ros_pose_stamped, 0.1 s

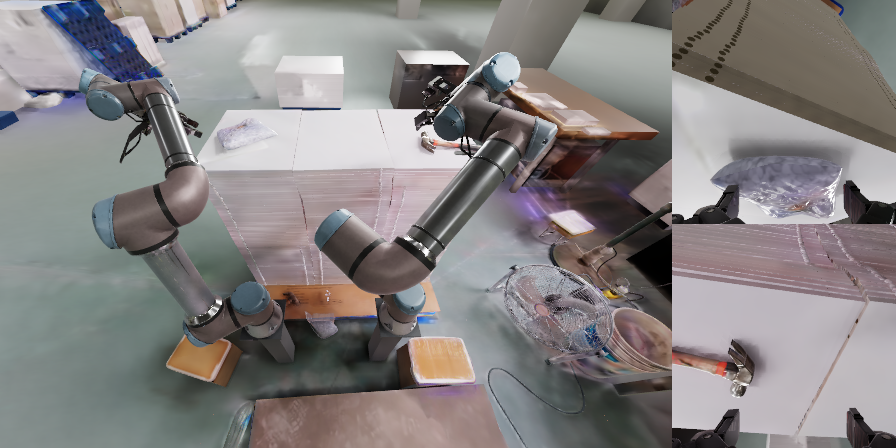R 437 -347 186, 69 9 -72, -13 99 -1, 88. L 556 512 111, 36 -66 -66, 88 48 0, 88. Camera -340 -4 567, 66 -2 -75, -2 -100 1
right_pose: {position: {x: 0.4370, y: -0.3466, z: 0.1863}, orientation: {x: -0.063, y: 0.926, z: 0.022, w: 0.372}}
right_gripper: {position: 0.0876}
left_pose: {position: {x: 0.5557, y: 0.5117, z: 0.1113}, orientation: {x: 0.464, y: 0.785, z: -0.210, w: 0.352}}
left_gripper: {position: 0.0876}

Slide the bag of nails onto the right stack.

right_pose: {position: {x: 0.4371, y: -0.3466, z: 0.1862}, orientation: {x: -0.063, y: 0.926, z: 0.022, w: 0.372}}
left_pose: {position: {x: 0.5597, y: 0.5086, z: 0.1122}, orientation: {x: 0.470, y: 0.781, z: -0.213, w: 0.351}}
